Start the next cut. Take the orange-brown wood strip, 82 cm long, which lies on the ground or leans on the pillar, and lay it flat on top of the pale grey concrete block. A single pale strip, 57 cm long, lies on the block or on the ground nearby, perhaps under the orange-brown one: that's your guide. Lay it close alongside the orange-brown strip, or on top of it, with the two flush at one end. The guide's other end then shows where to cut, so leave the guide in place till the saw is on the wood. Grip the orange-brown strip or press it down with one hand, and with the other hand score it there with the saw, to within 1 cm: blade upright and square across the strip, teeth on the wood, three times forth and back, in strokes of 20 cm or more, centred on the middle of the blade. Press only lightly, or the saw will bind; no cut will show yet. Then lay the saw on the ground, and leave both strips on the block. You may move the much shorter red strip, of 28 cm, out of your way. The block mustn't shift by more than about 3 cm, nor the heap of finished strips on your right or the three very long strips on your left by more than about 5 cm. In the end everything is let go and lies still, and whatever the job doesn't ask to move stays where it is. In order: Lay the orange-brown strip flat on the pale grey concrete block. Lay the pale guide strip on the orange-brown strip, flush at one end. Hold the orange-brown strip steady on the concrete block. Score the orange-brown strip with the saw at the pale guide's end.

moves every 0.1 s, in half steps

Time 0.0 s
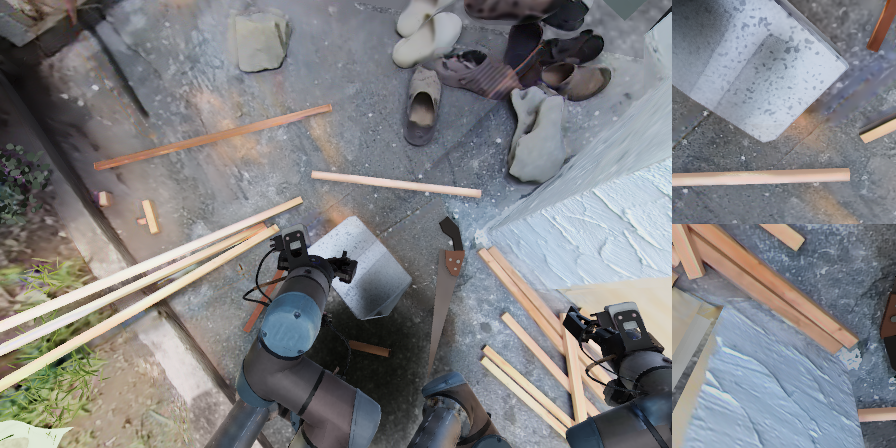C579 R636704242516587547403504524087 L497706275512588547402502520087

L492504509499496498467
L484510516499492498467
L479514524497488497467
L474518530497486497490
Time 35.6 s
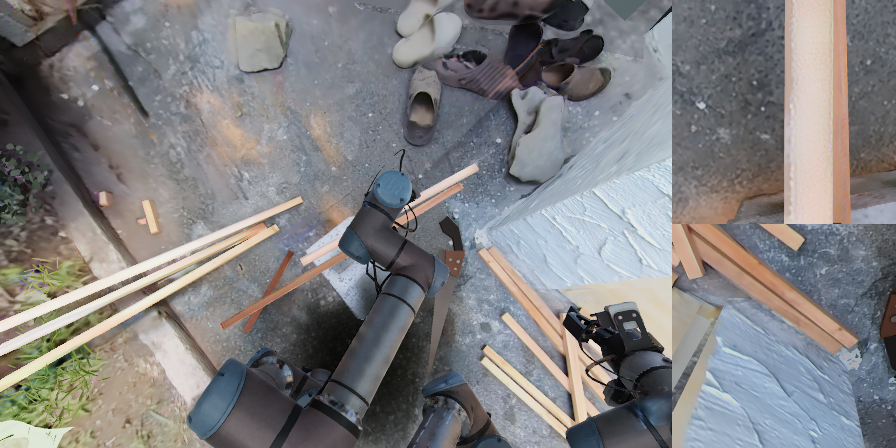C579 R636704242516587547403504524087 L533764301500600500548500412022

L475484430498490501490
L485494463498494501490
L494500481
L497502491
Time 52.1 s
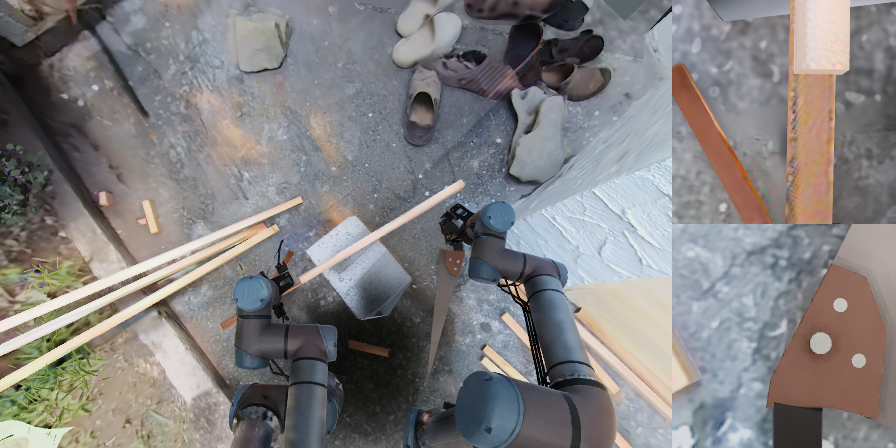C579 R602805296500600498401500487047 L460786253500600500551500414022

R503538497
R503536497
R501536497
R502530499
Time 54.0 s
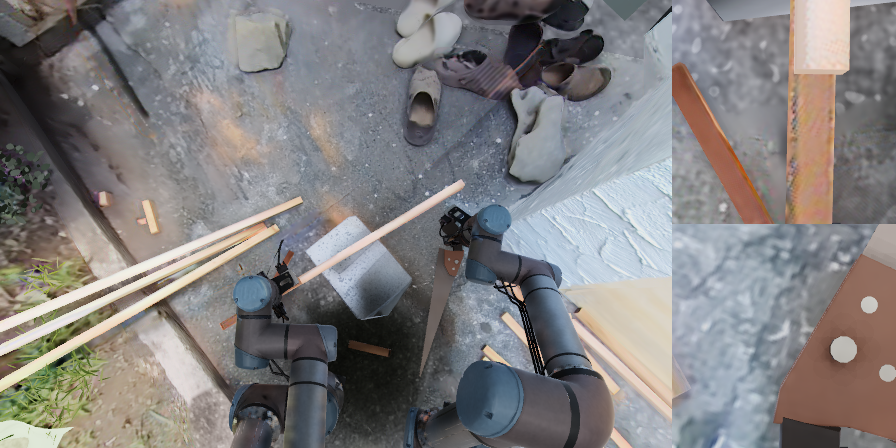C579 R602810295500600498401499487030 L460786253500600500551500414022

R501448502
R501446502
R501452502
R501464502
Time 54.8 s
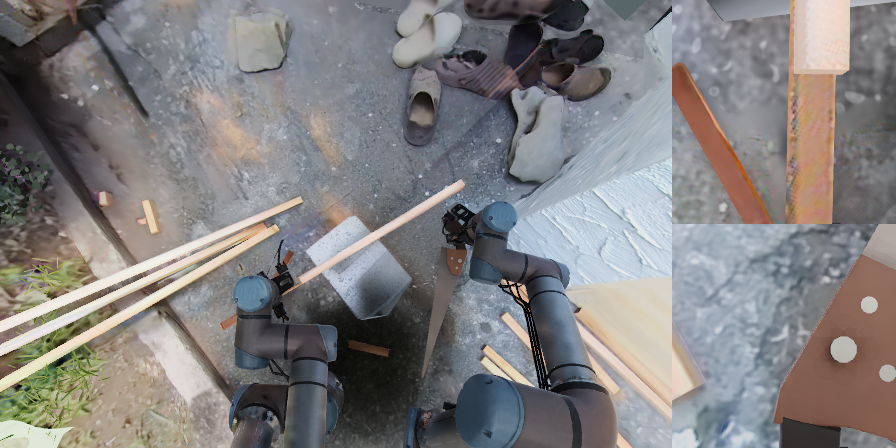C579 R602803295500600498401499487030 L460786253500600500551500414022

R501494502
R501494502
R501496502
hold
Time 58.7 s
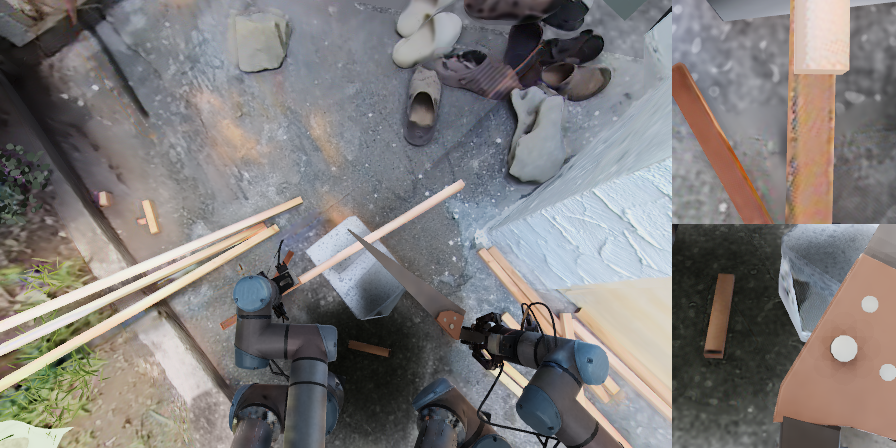C579 R588762227454588510518499598030 L460786253500600500551500414022

R392506469470502537490
R333502442449504557490
R281488413425506573490
R247466382401508582490
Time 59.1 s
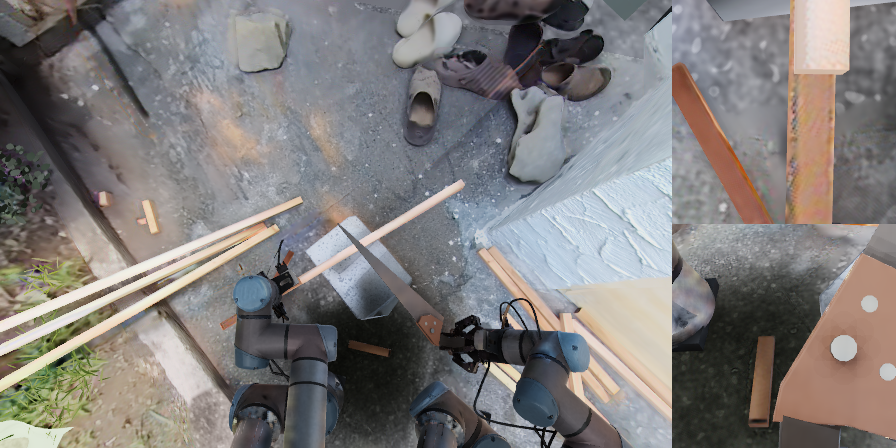C579 R574762223440580499518515597030 L460786253500600500551500414022

R300466400417506566490
R298442382399506563490
R308422373382506556490
R309402359363504552490
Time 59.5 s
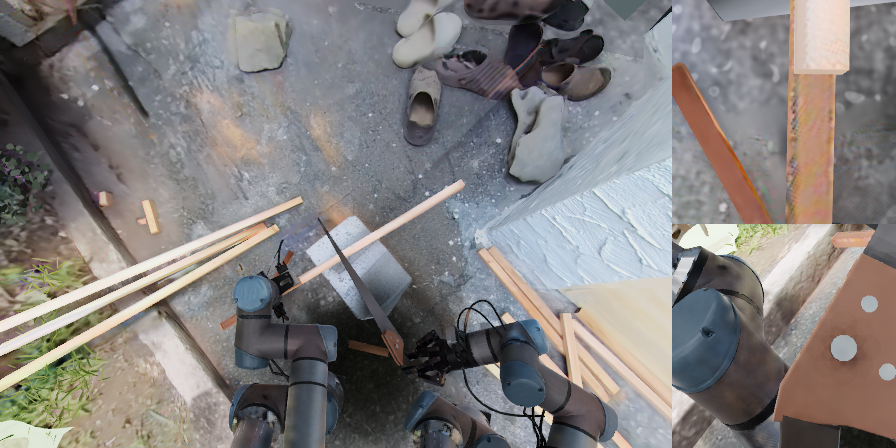C579 R544756207417548471508561578030 L460786253500600500551500414022

R322390359354502543490
R350392373356498531490
R381404396374496519490
R416426425402494510490
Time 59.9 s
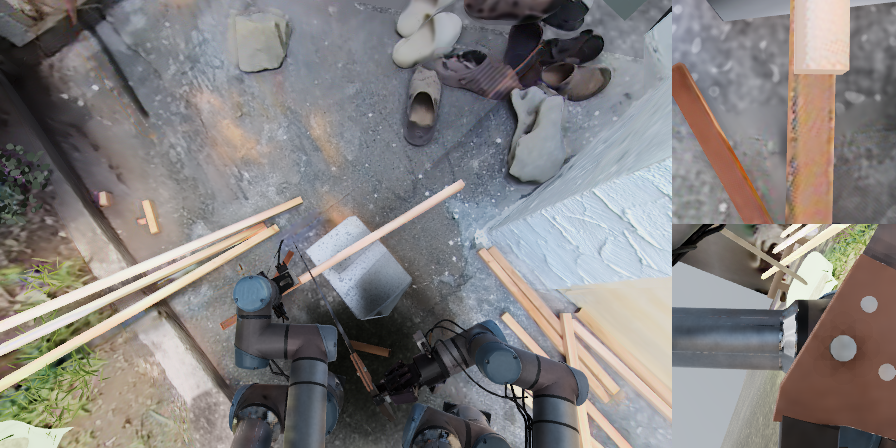C579 R525743191412512453496595532030 L460786253500600500551500414022

R449452454436494505490
R472472473463496502490
R485486486481498500490
R494494494492498501490
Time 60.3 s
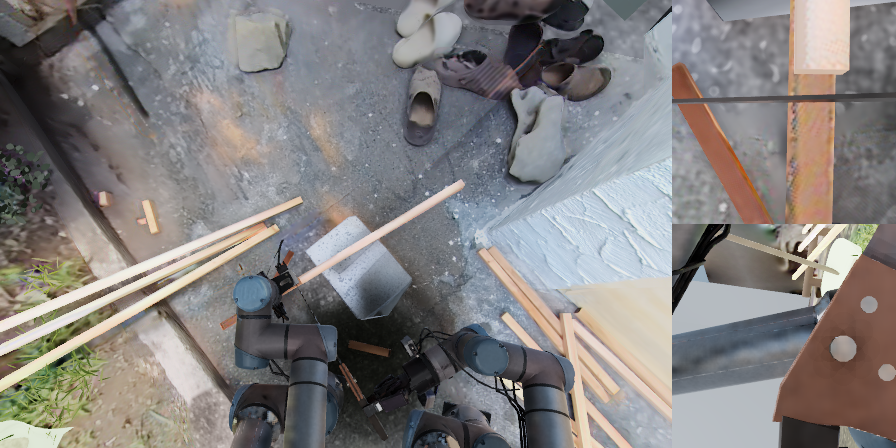C579 R520739187413501451494599512030 L460786253500600500551500414022

R497496497
hold
hold
hold
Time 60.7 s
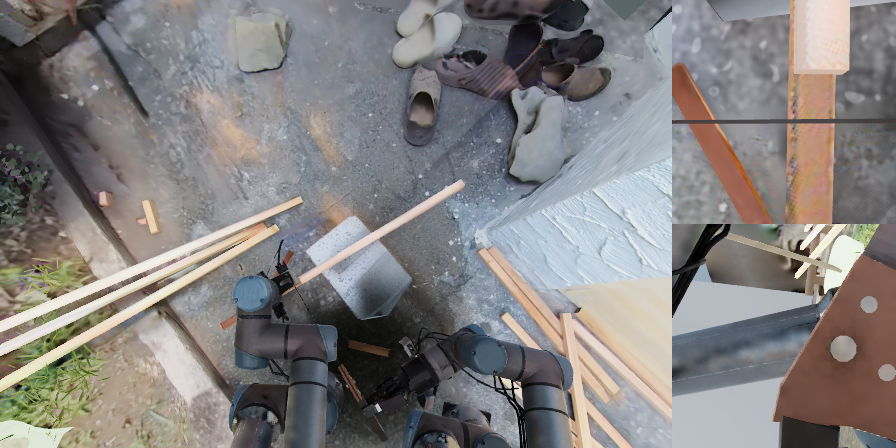C579 R520739187413500450494599510030 L460786253500600500551500414022

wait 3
R503510501
R505518503500502500490
R508526504
R509528503
R509528503500504500490
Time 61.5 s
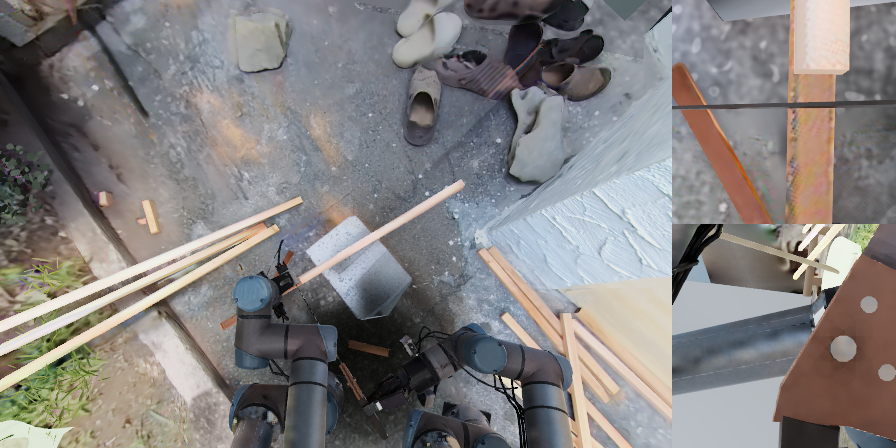C579 R521741187413500450494599510030 L460786253500600500551500414022

R509528503
R508522504
R505522503
R503520501
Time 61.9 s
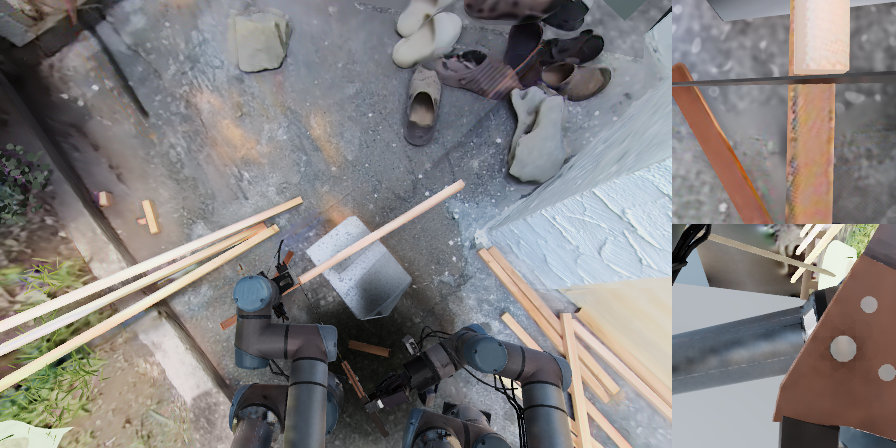C579 R522744188413500452494599511030 L460786253500600500551500414022

R502520499
R502518499499500498490
R499516498
R499516498
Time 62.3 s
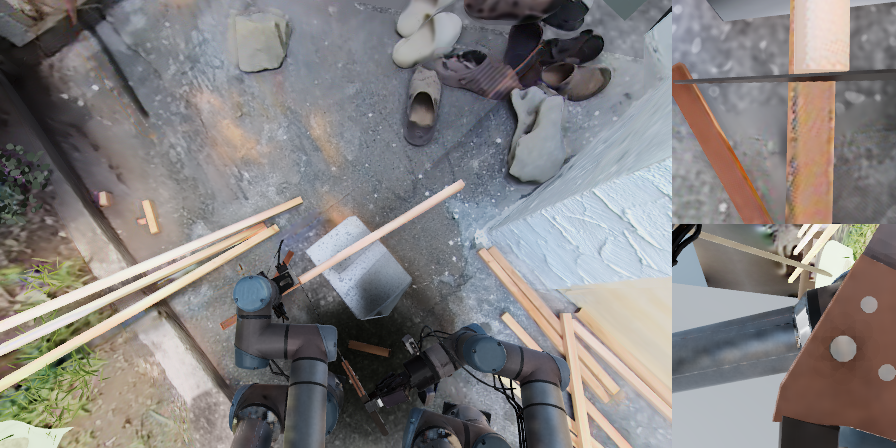C579 R522746188413500452494599511030 L460786253500600500551500414022

R499514498497500499490
R499514498
R499512498
R500512500
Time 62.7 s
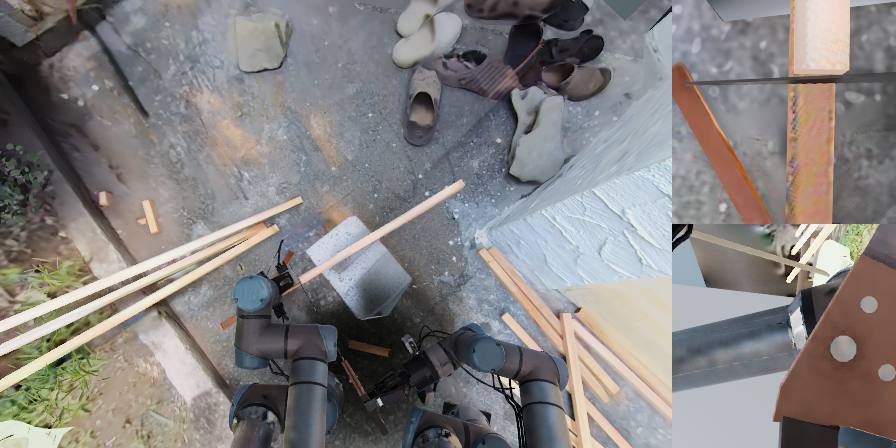C579 R522747188413500452495599510030 L460786253500600500551500414022

R500510500
R500510500497500499490
R499510498
R499510498
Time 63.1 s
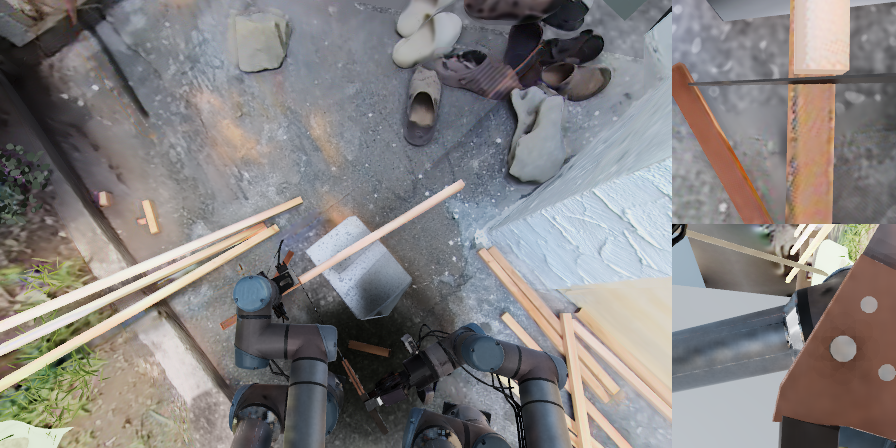C579 R522748188413500452495599510030 L460786253500600500551500414022

R499510498
R499510498
R499510498
R499510498497500499490
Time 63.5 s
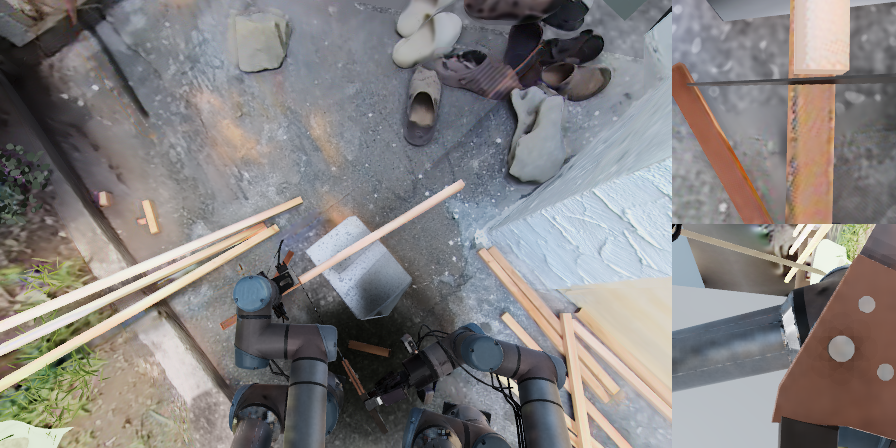C579 R522749188413500452495599509030 L460786253500600500551500414022

R499508498
R499506498484500491490
R499504498472500484490
R499502498473500484490
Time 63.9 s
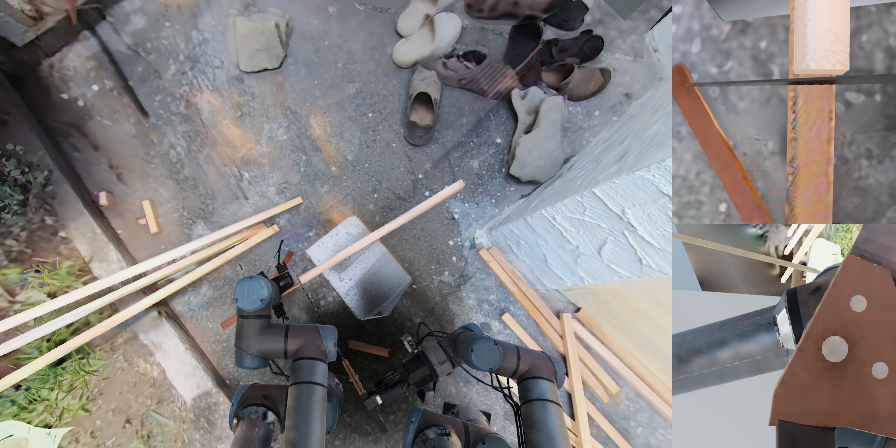C579 R522750188413500452498600504031 L460786253500600500551500414022

R499502498479500488490
R499502498487500492490
R499502498492500496490
hold
